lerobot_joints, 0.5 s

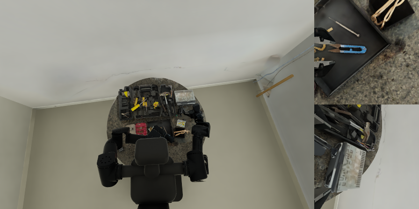R joints 11 -10 -14 -116 8 47 36, 459 -324 157, 78 23 -59, 29 -96 0, 107. L joints -39 13 -97 -106 -49 61 -85, 240 -54 79, -1 -2 -100, -81 59 0, 35. Camera 71 -38 1400, 33 0 -95, -5 -100 -1
{"right_j1.pos": 11.1, "right_j2.pos": -10.0, "right_j3.pos": -14.2, "right_j4.pos": -116.1, "right_j5.pos": 8.1, "right_j6.pos": 46.9, "right_j7.pos": 36.4, "right_grip.pos": 100, "left_j1.pos": -38.7, "left_j2.pos": 13.2, "left_j3.pos": -97.1, "left_j4.pos": -105.6, "left_j5.pos": -48.8, "left_j6.pos": 60.7, "left_j7.pos": -84.7, "left_grip.pos": 32}

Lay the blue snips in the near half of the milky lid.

{"right_j1.pos": 11.1, "right_j2.pos": -10.0, "right_j3.pos": -14.2, "right_j4.pos": -116.1, "right_j5.pos": 8.1, "right_j6.pos": 46.9, "right_j7.pos": 36.4, "right_grip.pos": 100, "left_j1.pos": -38.5, "left_j2.pos": 9.7, "left_j3.pos": -98.5, "left_j4.pos": -101.2, "left_j5.pos": -48.8, "left_j6.pos": 59.9, "left_j7.pos": -83.7, "left_grip.pos": 33}
